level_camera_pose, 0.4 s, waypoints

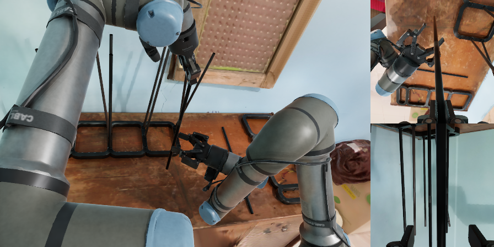R 113 687 611, -95 0 32, -32 0 -95, 66. L 106 421 613, 39 91 17, -36 -2 93, 12. Camera 920, 14 69 71, 98 -20 0
R528672403405500532468500405066 L526605403539591517464498593012

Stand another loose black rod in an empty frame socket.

L509609428539591514466500594000
